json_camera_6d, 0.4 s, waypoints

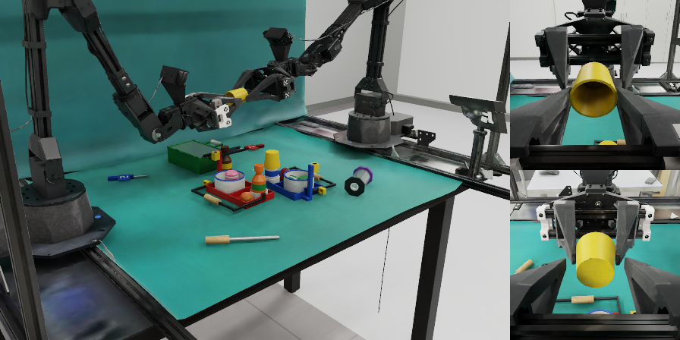R -27 -177 1126, -75 41 -52, -64 -26 72, 53. L -56 -159 1107, 75 -40 52, 64 26 -72, 38. Camera 463, 0 -94 -35
{"right": {"position": [-0.027, -0.177, 1.126], "rotation": [-0.158, -0.874, -0.459, -0.638, -0.265, 0.723], "gripper": 0.053}, "left": {"position": [-0.056, -0.159, 1.107], "rotation": [-0.152, -0.878, -0.454, 0.643, 0.261, -0.720], "gripper": 0.038}}

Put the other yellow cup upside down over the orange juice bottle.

{"right": {"position": [-0.027, -0.177, 1.126], "rotation": [-0.158, -0.873, -0.462, -0.637, -0.267, 0.723], "gripper": 0.024}, "left": {"position": [-0.056, -0.159, 1.107], "rotation": [-0.153, -0.878, -0.454, 0.643, 0.260, -0.720], "gripper": 0.027}}
